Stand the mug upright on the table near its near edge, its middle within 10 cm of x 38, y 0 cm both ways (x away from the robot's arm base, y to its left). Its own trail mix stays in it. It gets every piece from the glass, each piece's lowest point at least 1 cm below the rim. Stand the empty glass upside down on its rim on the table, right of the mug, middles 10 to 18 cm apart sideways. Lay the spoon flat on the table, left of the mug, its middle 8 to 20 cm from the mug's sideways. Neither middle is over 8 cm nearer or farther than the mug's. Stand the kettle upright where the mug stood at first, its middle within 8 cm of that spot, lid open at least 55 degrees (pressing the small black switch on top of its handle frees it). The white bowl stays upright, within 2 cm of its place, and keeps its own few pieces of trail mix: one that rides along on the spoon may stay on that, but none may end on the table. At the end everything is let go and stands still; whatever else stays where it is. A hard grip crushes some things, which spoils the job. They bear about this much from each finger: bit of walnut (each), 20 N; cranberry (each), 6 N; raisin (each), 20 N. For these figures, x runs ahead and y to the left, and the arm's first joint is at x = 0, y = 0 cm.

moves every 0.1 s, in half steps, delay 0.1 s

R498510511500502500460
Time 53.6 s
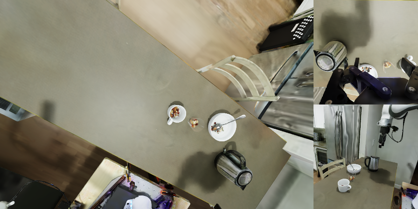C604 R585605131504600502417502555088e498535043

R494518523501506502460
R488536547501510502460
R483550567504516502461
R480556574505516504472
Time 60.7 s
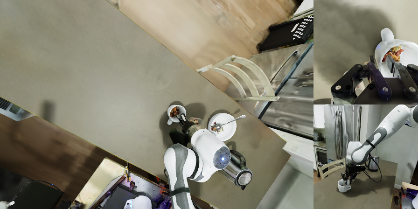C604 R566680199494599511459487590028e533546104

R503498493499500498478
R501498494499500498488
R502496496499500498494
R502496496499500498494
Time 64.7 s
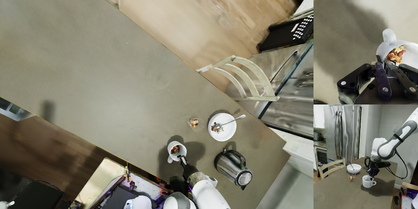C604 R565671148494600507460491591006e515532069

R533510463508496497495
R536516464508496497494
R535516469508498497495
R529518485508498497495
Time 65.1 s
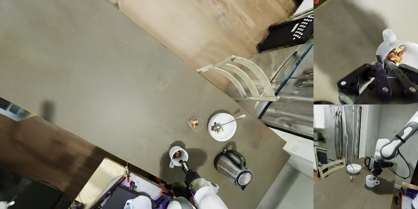C604 R568673140494600507459491591006e515532066

R522520497508498497494
R521522505507498495494
R520524508505498497494
R520524511505498497495
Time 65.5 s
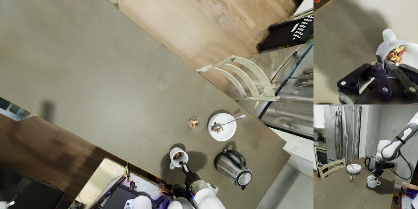C604 R568675138494599508460490591006e515532066

R521526513505498497494
R519526514505496497494
R519526514506496498494
R516520513504496499494
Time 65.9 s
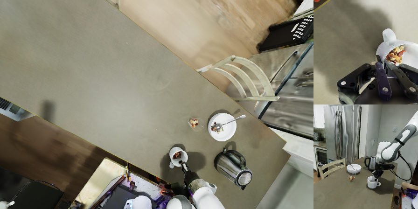C604 R569678137494599509460490591006e517532069

R517514515
R517508515505498497528
R518506516505498497529
R518504516505498497526
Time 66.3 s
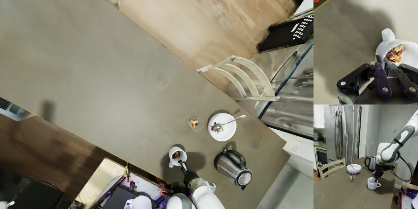C604 R569679137494599508459490591012e518532070

R516506516505498497517
R513508513503498498507
R508508509
R505508507
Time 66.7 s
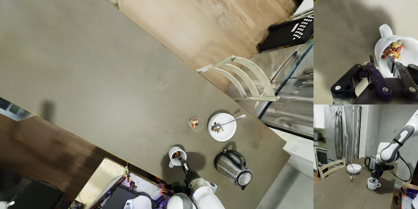C604 R570679138495599511459488590034e518532071

R503506505
R501504502
hold
hold
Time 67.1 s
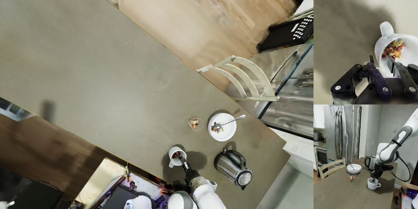C604 R571680139495599511459488590034e520532072

hold
R497496499
hold
hold
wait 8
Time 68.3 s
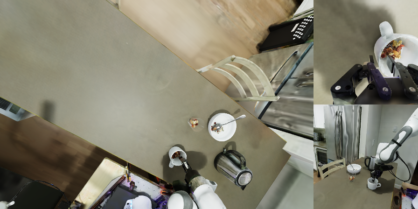C604 R571680139495599511458488590034e519532072

hold
R498502497
R498502497
R498476497
R498448497
R507412503500500500494
R518384509499498496494
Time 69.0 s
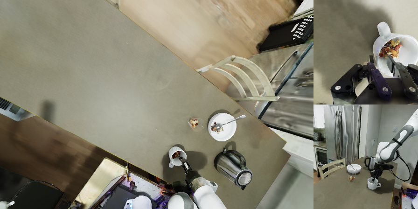C604 R571677140495599511459488590033e518532070

R546400524500496490500
R566426537501496487500
R576456545500494486500
R584482549497494485500
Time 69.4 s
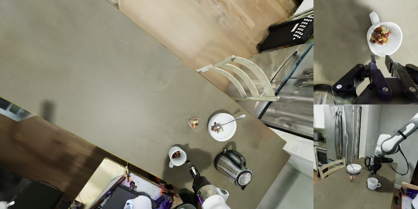C604 R576663144500599515456486589028e512531062

R592496556497494485500
R598506562496494483500
R580514550497496488500
R579516552498494487500
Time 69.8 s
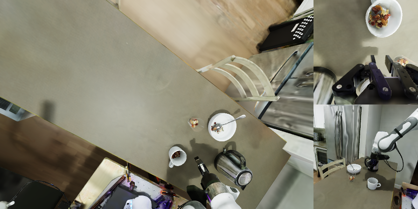C604 R585659151506598517453488587028e515532066

R585514558499494484500
R596510563499492481500
R578512551498494487500
R580514554498496487500
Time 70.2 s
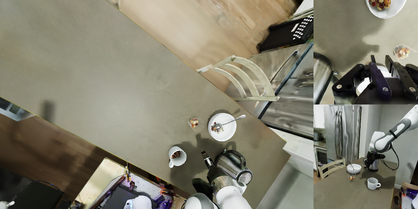C604 R595658157513598518450490586028e520532072

R585514558500494486500
R596512566500494483500
R578514551498496487500
R582516553498494487500
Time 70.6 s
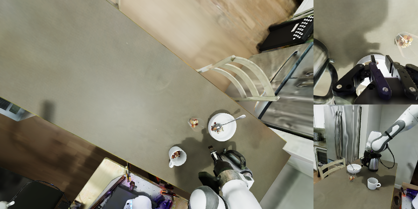C604 R604657164518596520447492584028e525534077

R587514557500494486500
R599512563502494482500
R583514550500496486500
R580518547500496486500
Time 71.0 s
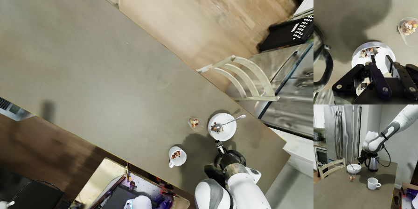C604 R613656171524595522444495583028e530536083

R576518545499496488500
R574516544499494488500
R569516540499496488500
R562518535499494488500
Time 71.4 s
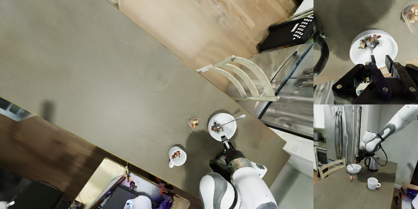C604 R620655177528593524443496582028e534538087

R554520526498496489500
R547520523497496492500
R543518521497496492500
R541516521497496492500
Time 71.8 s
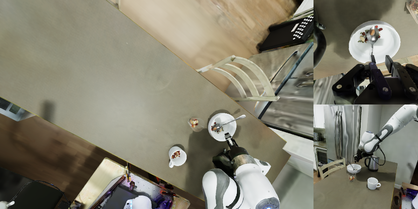C604 R624655180530592525442497581028e536540090

R542516520497496492500
R542518520497496492500
R538520517497496492500
R533520514497496492500
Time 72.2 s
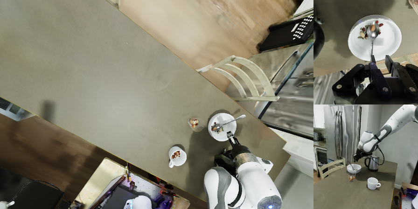C604 R627655182532591526441498581028e537541091

R530520511498498494500
R526520509497498495500
R523520509
R523518509
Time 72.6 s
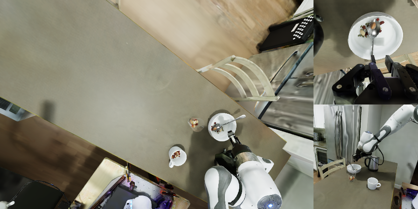C604 R628655183532591526441498581028e538542092

R520518508
R513514508
R505508507
hold
